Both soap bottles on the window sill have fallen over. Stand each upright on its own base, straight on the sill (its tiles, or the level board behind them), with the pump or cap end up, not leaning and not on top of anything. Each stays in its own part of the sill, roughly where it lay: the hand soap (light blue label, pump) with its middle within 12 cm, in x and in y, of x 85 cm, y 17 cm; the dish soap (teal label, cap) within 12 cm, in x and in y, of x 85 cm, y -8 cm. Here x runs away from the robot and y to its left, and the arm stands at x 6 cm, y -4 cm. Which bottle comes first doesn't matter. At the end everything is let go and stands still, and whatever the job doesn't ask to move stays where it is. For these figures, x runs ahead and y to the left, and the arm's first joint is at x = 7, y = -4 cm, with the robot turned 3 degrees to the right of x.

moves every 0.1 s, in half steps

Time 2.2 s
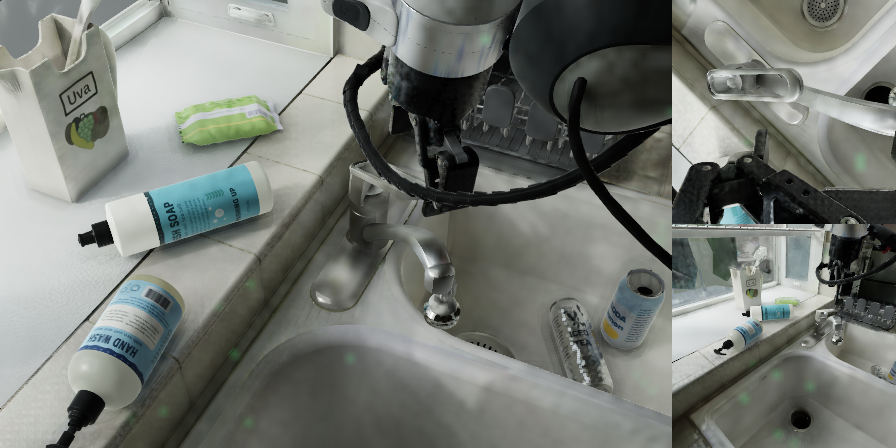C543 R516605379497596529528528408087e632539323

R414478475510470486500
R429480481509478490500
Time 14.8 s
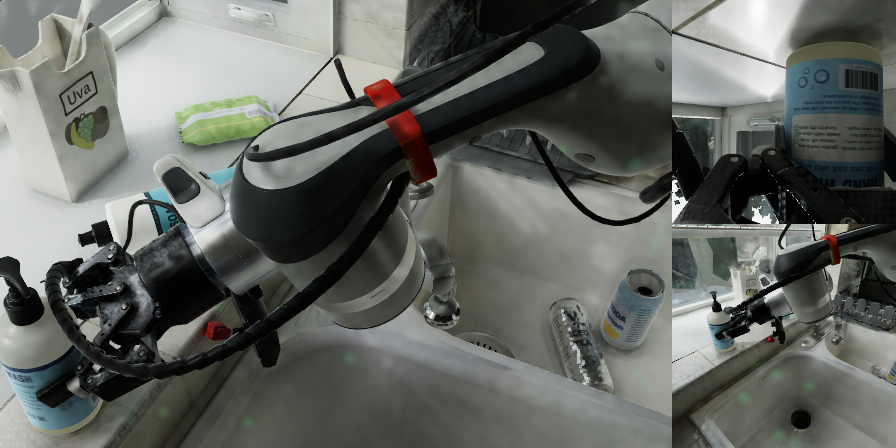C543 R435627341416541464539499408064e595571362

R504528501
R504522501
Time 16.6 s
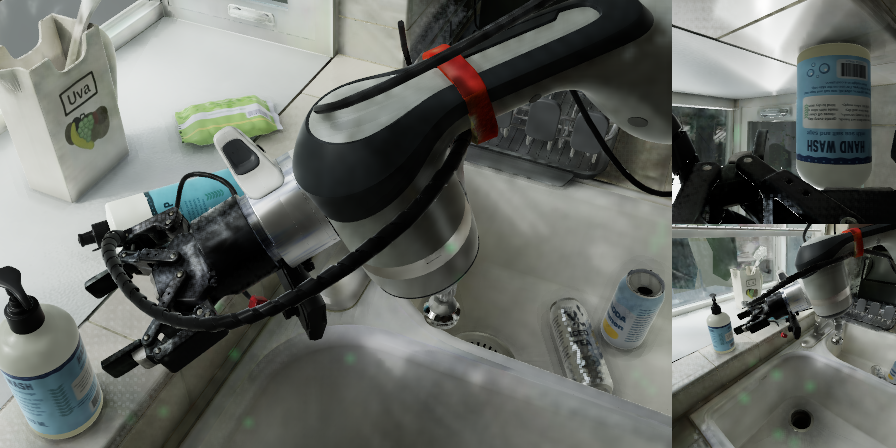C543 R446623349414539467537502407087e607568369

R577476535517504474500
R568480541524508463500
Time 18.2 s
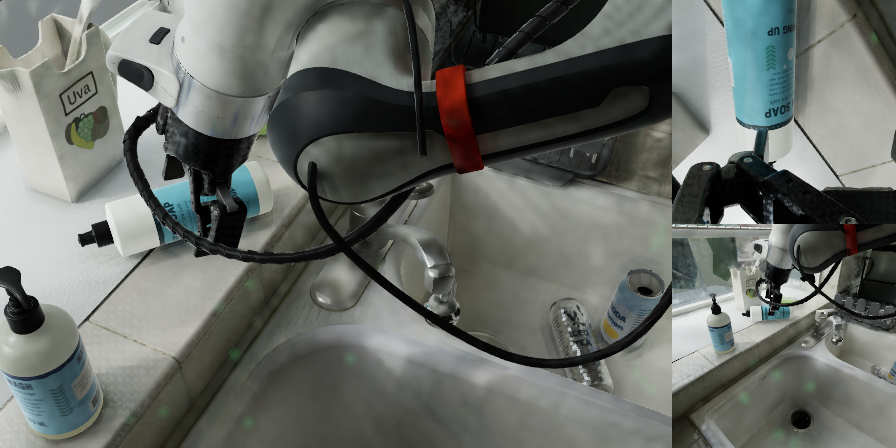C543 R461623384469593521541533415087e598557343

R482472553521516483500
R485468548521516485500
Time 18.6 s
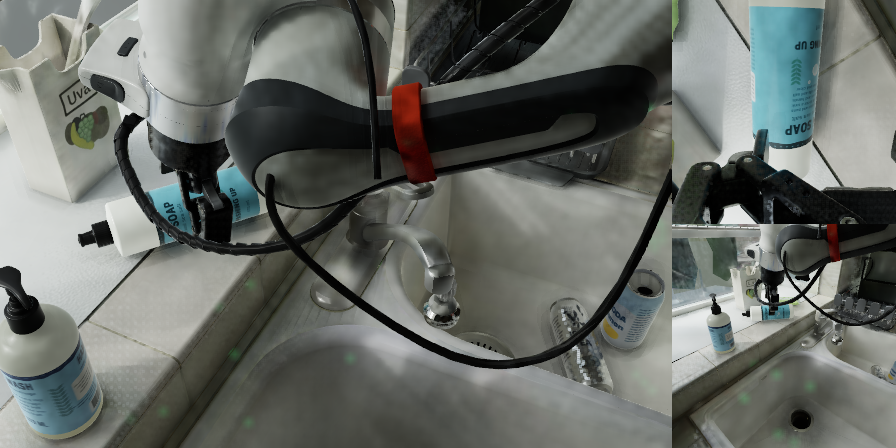C543 R460624389477593529542536417087e592562343

R490462530514514493500
R492462529515514492500
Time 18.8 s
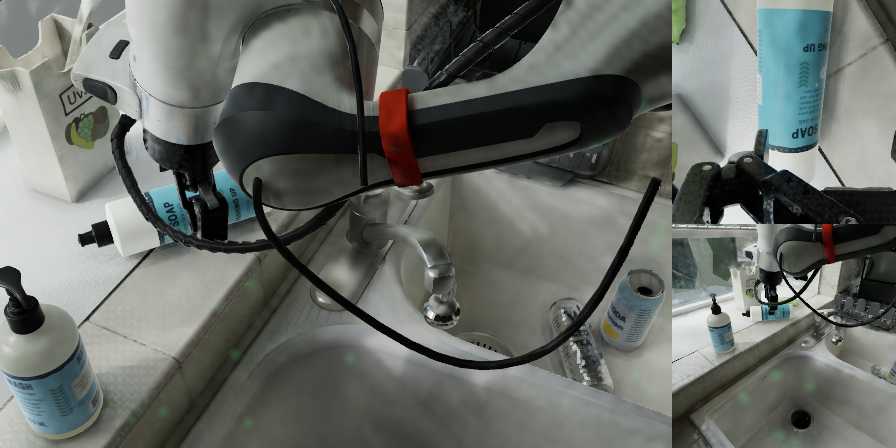C543 R460625390481593531543537418087e590565343

R494464529517514490500
R490464528517514490500
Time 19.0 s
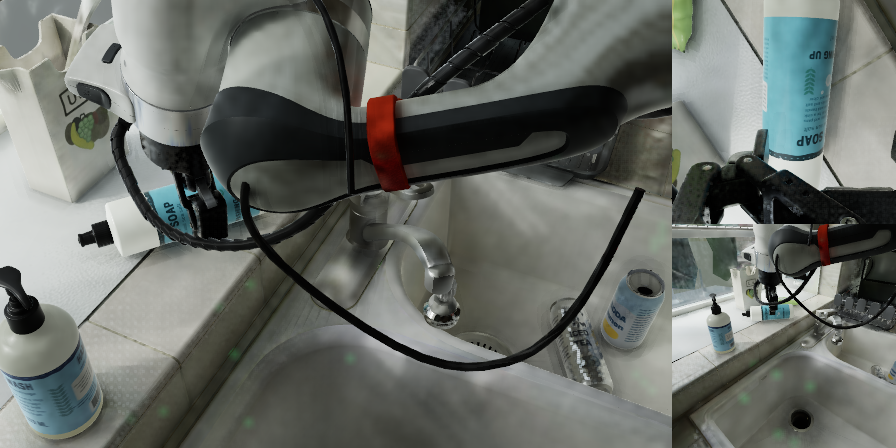C543 R460625392484593534544538418087e587567343

R490462522514512495500
R490460516510512501500
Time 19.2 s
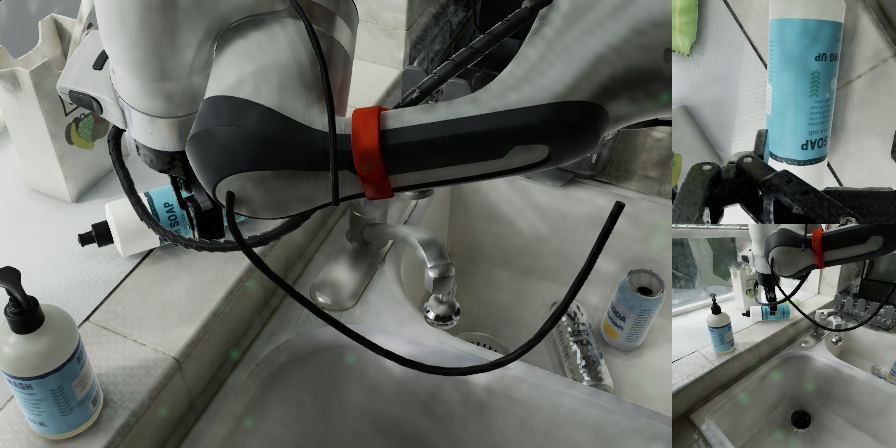C543 R459626393487592536544538419087e585569343

R494456513508510502500
R499454512508510502500
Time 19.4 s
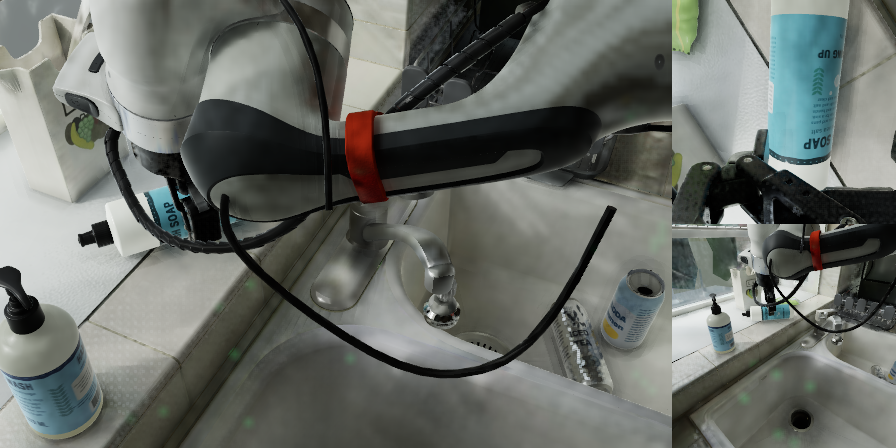C543 R459627393487592537544539419087e585570343

R501452511508510502500
R500452508508510502500
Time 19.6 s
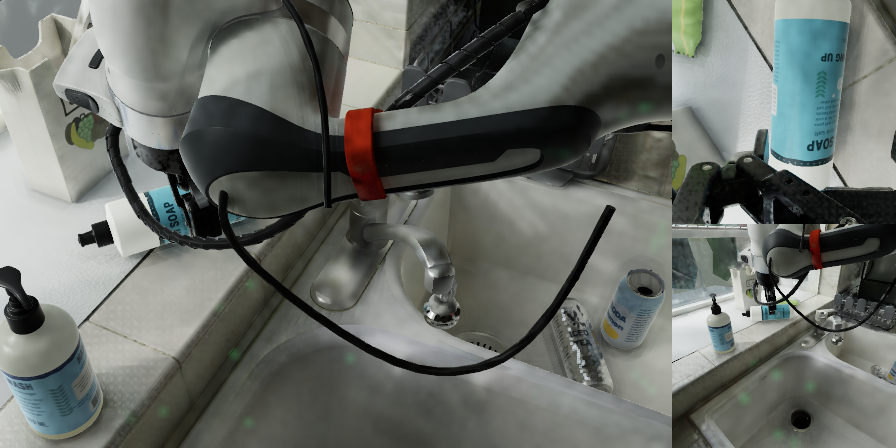C543 R459625394487592538543539419087e584570342

R498458506505508503500
R498470501503506503500
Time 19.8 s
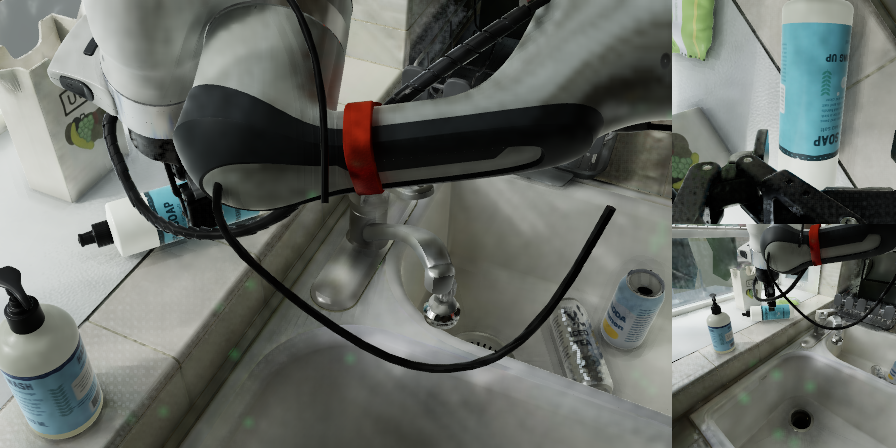C543 R459622394487591539541541419087e584570342

R498486501
R499498504
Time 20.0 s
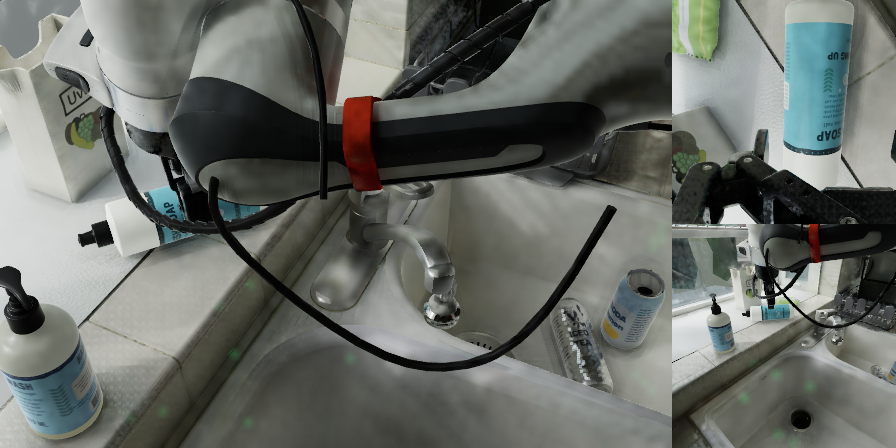C543 R459620394487591540540542418087e584570341

R501504504
R499506504
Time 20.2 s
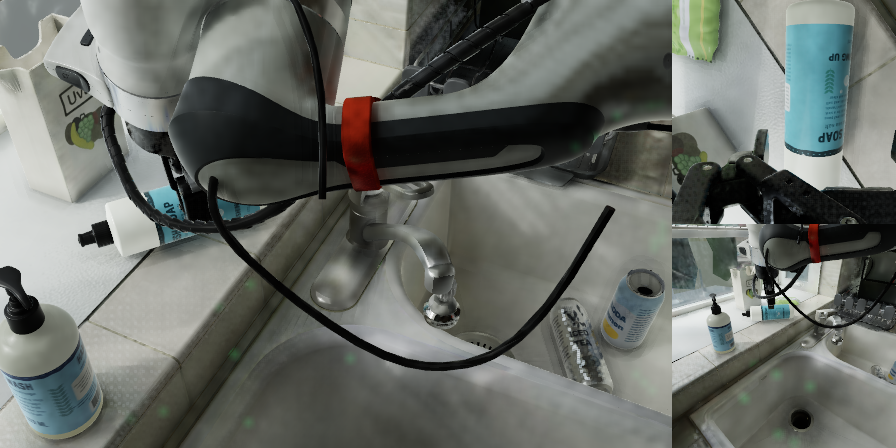C543 R459620394487591540540542418087e584571341

R499504502
hold
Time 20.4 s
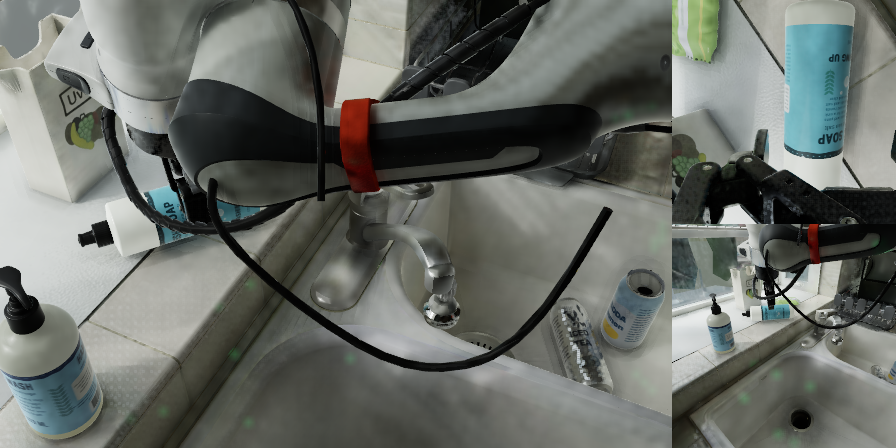C543 R459621395488591540540541418087e583571341

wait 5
R499512504
R495522509
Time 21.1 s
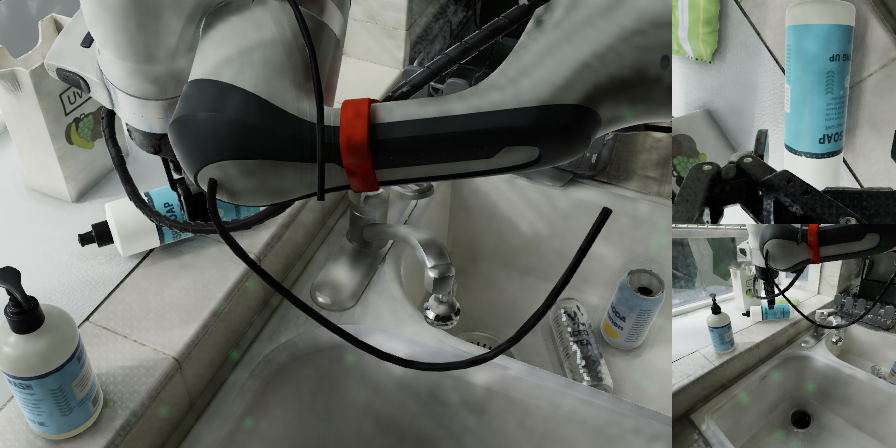C543 R459621395488591540540541418087e583571341

R492550521
R489572532499500502500
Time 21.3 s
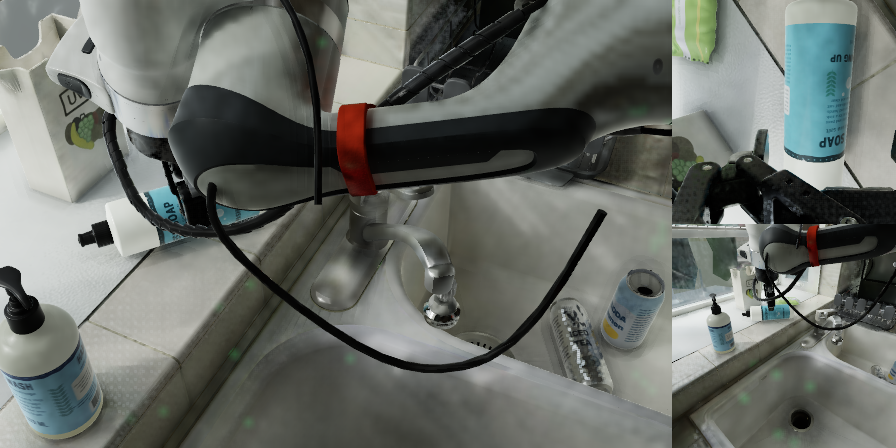C543 R458624396488591540540541418087e583572342

R492566531
R492568531
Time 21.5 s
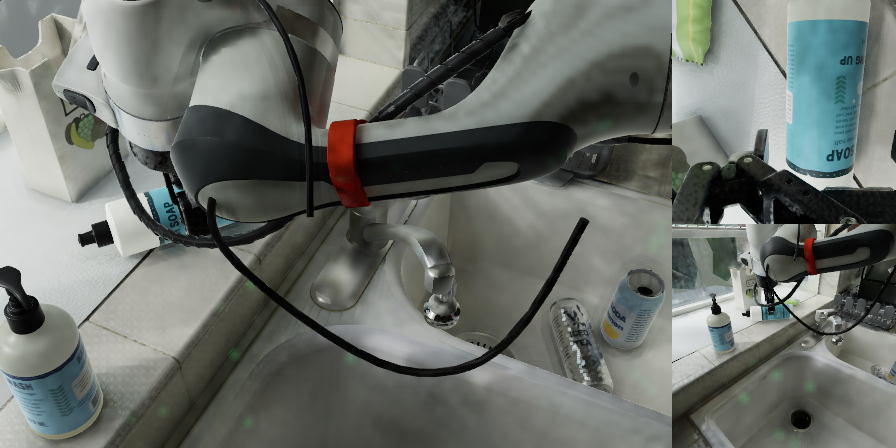C543 R457629399488591540540541418087e582574343

R495566528
R494554521
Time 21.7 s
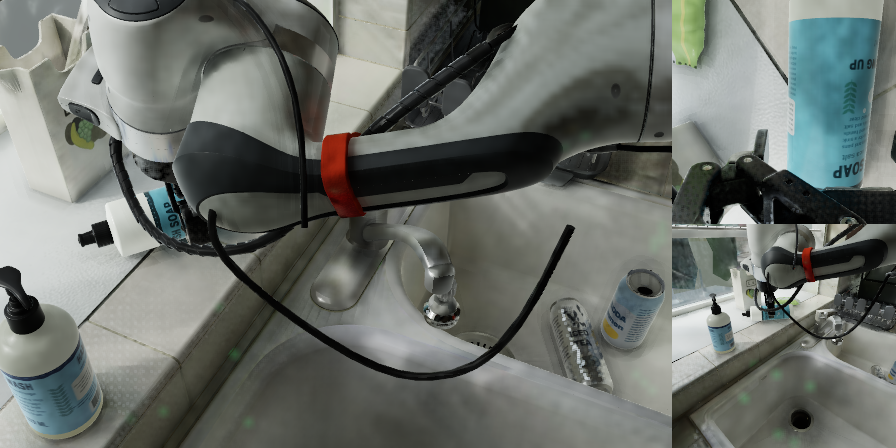C543 R457634401488591539540541418087e581576344

R496546515
R499532512
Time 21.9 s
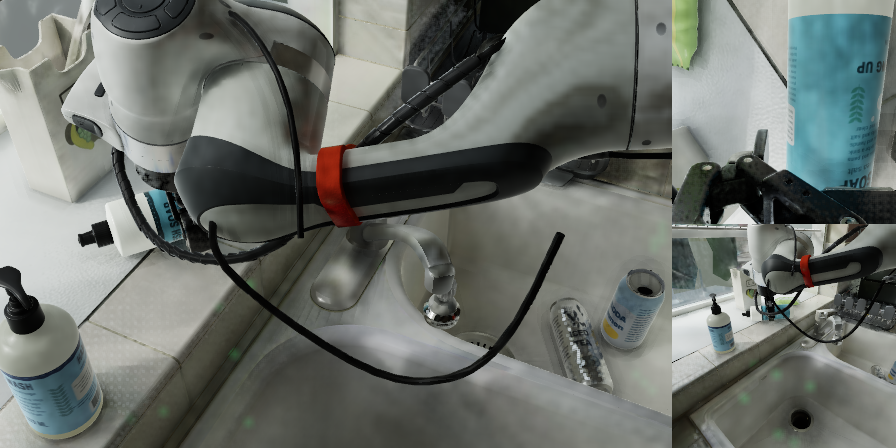C543 R456637402488591539540541418087e580577345

R500522508
R501512504499500502460
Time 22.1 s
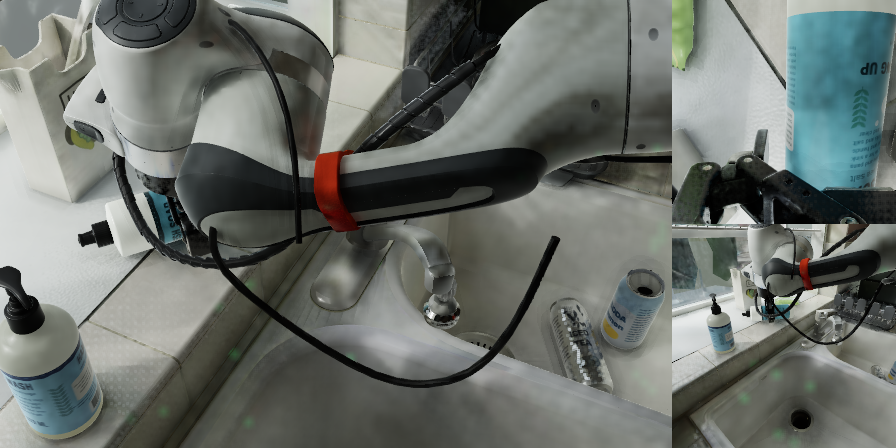C543 R456639402488591539540541418086e580578345

R503506503501500502460
R503504503501500502460
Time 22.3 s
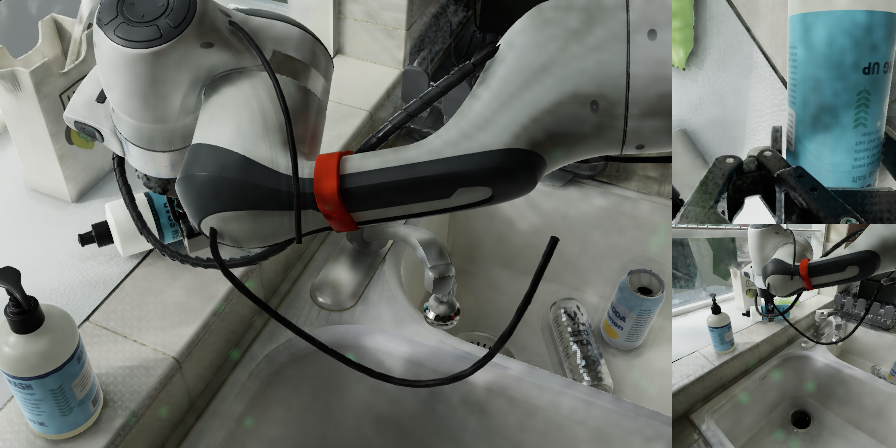C543 R456639402487591539540541418068e580578345

R504504501500502500460
R506506502500502500460
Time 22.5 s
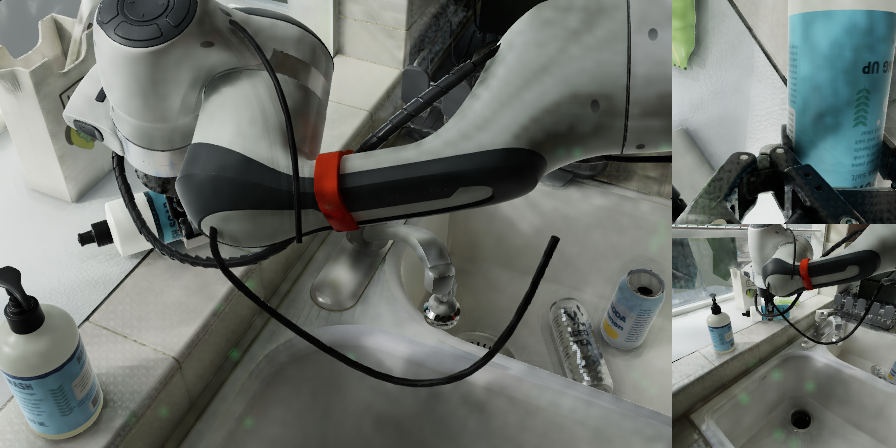C543 R455638402487591540540541418055e580578345

R506506502500500500460
R506506502500500500460
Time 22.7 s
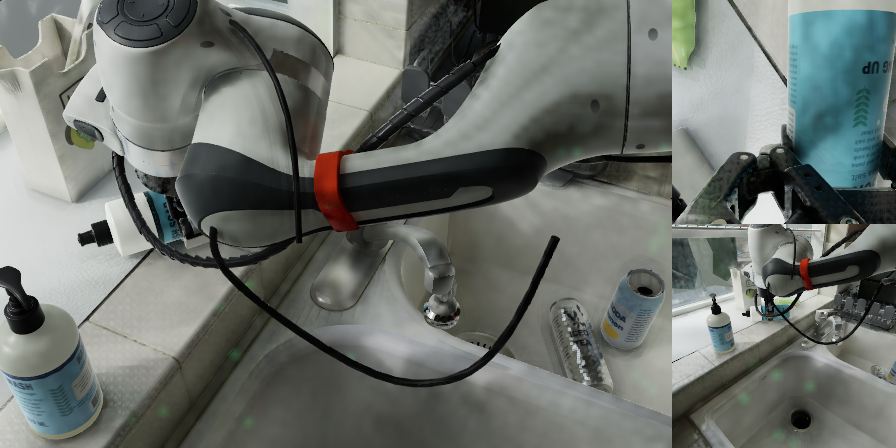C543 R455638402487591540540541418055e580578345

R506506502500500500460
R506506502
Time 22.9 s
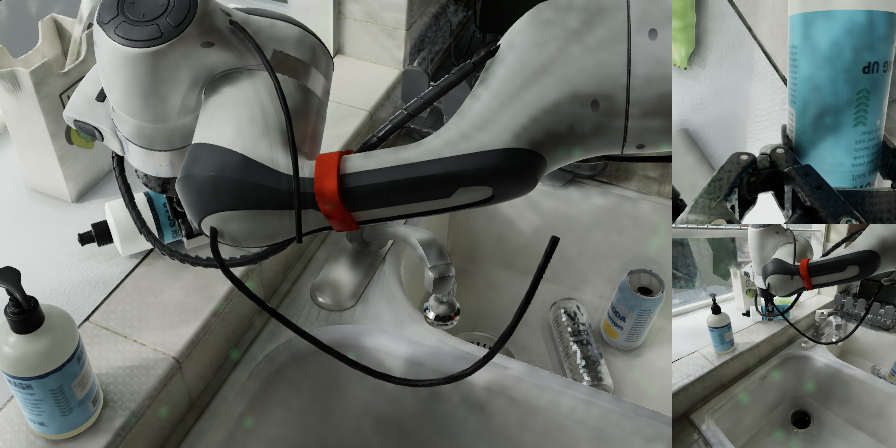C543 R455639402487591540540541418055e580578345

R506506502
R506506502
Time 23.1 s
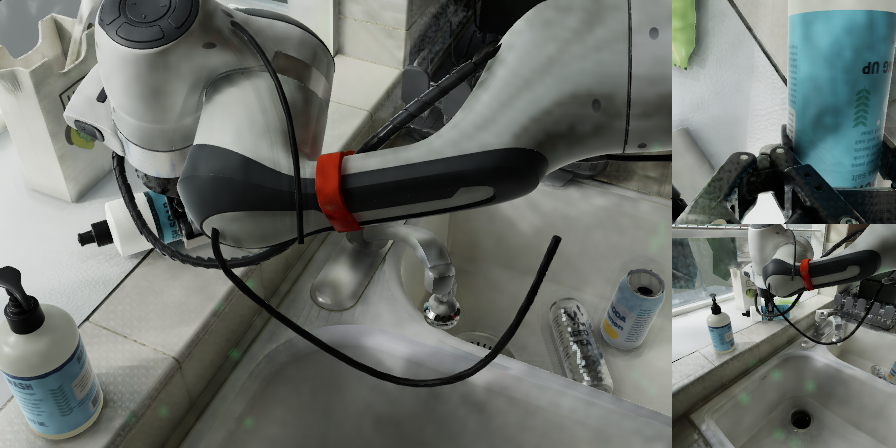C543 R455639402487591540539542418055e580578345

R506506502
R506488500
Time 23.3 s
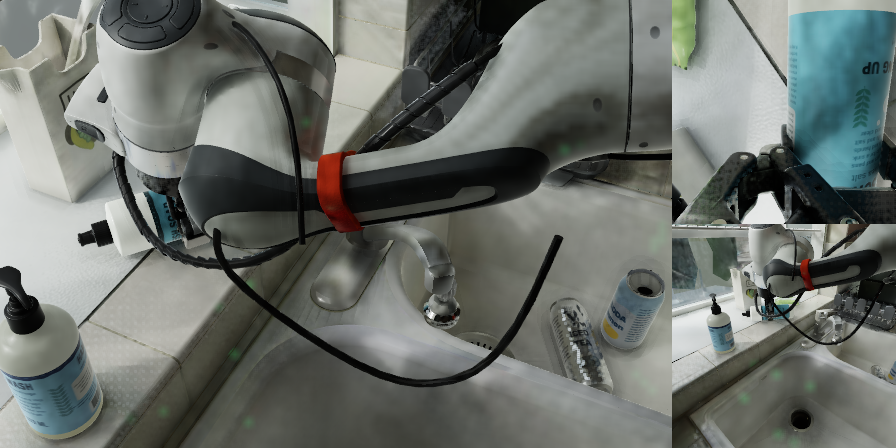C543 R455638402486591540539542418055e580577345

R506468500
R506438500499504502490
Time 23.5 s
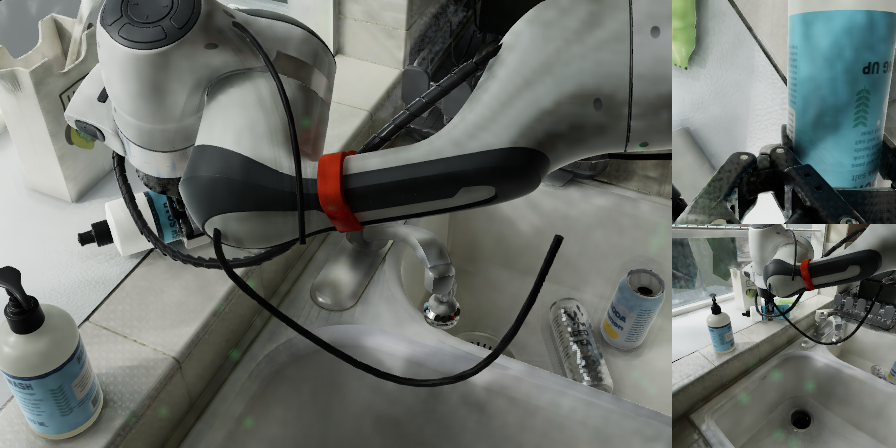C543 R456638402486591540539542418055e580577345

R506406500500506506490
R505390497503514521490
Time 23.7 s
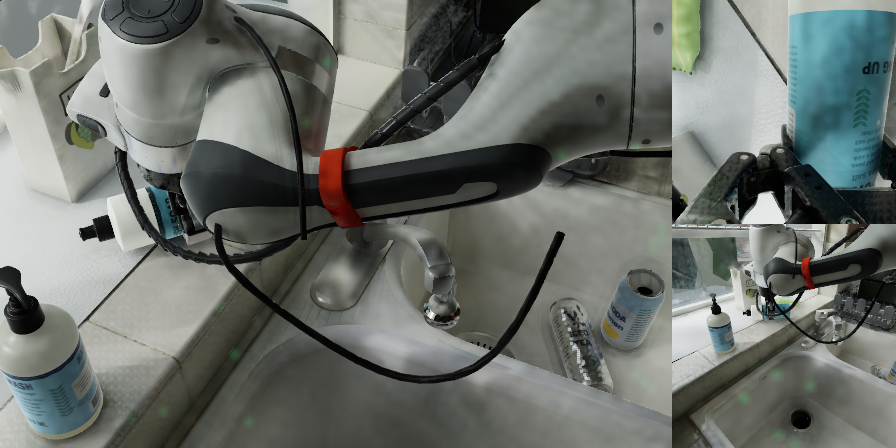C543 R456636403486590540537543417055e581576345

R502380492505520535490
R504384486507522543490
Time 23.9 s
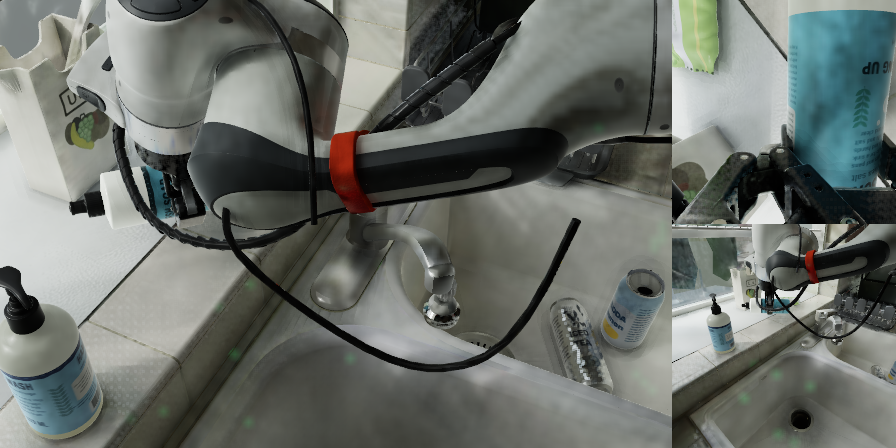C543 R455630404480588542528546416055e584573345

R511396482508524546490
R519406482509524544490
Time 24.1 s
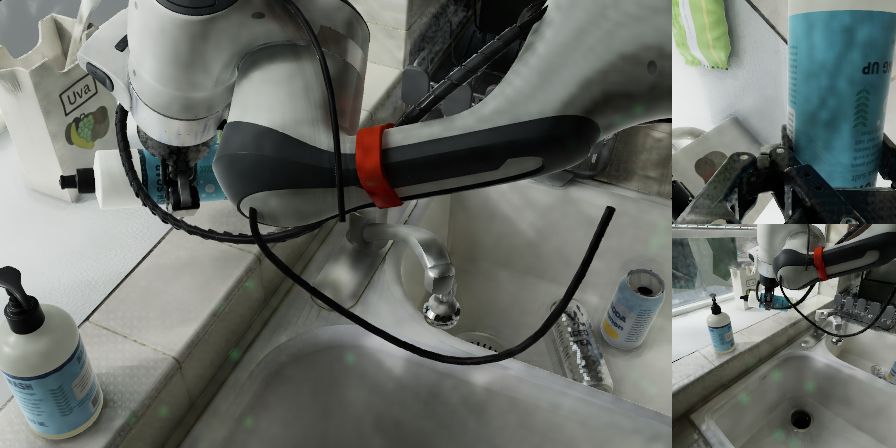C543 R454626403473585545516550415055e588567344

R521410483511524544490
R521414483511524544490
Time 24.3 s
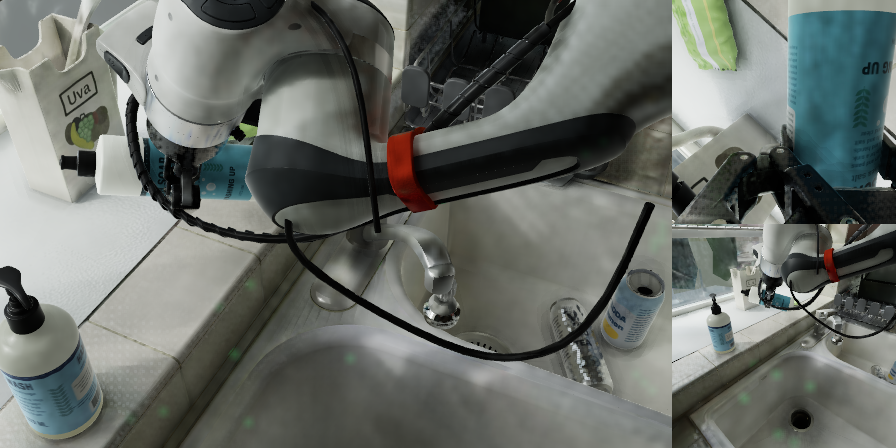C543 R455623402467581548505553415055e592562342

R517414482512526547490
R515414481512526547490
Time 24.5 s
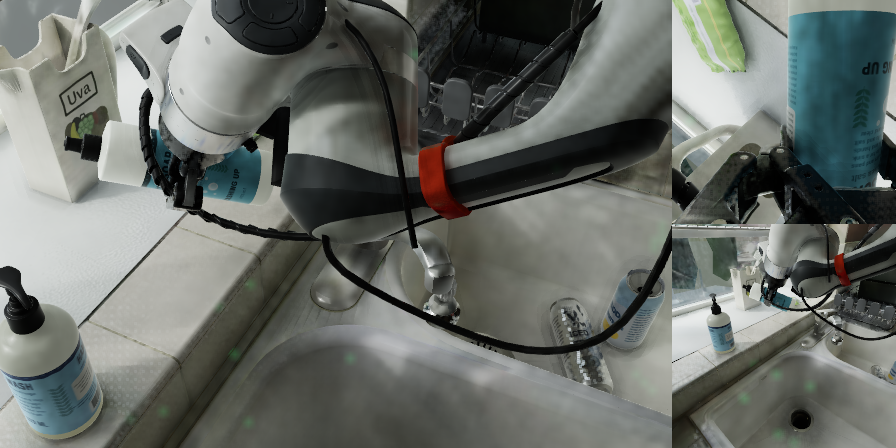C543 R456620402462576553492554416055e596558340

R512414478512526549490
R510414478512524549490
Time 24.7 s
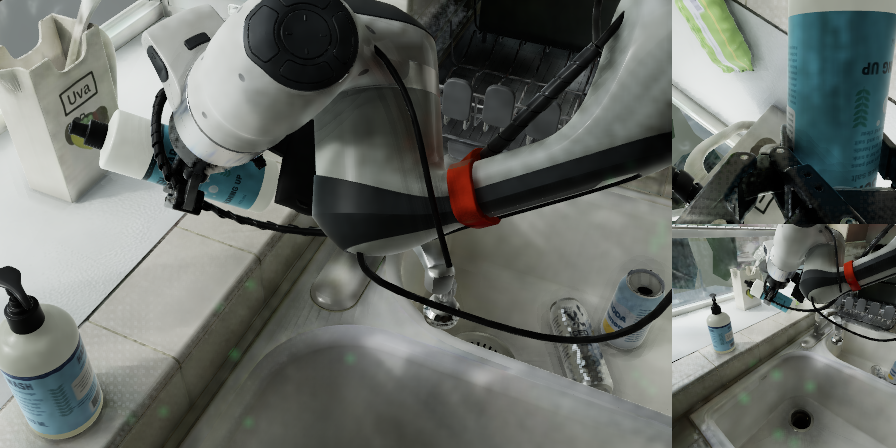C543 R457619401458572556483554418055e598556338

R510414478514524549490
R510414480514524549490
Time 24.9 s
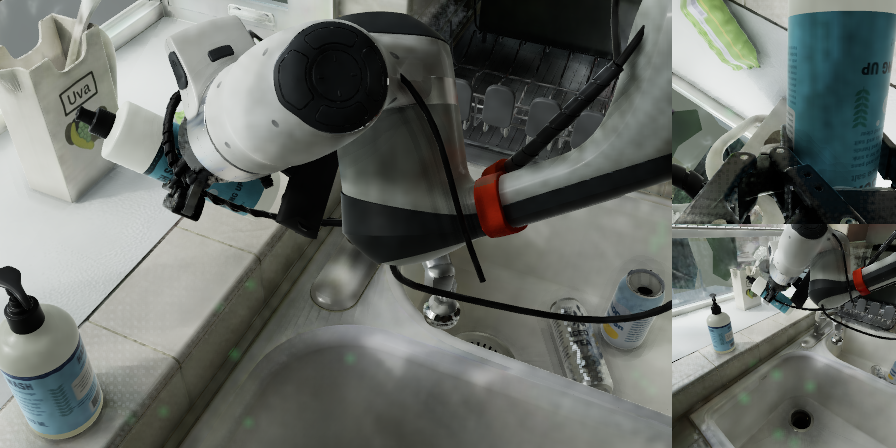C543 R458617400454565561471554421055e600553336

R508414479512526549490
R505414481512526549490
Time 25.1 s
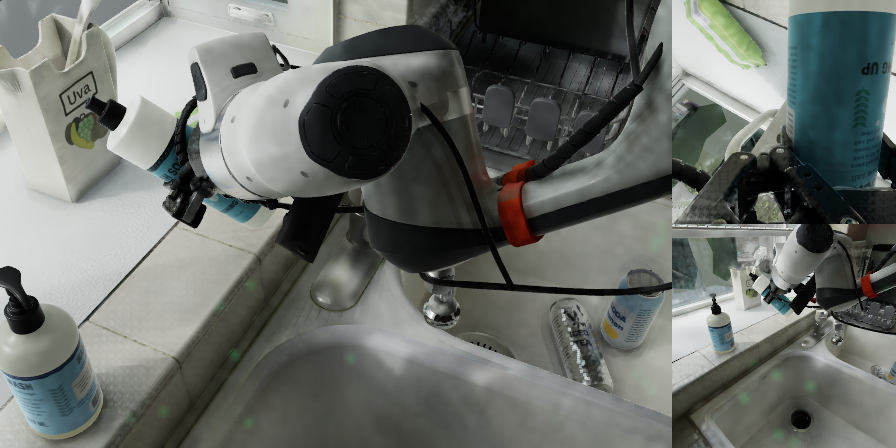C543 R460616399452558565460551424055e602552334

R503412482514526549490
R500414484515526552490
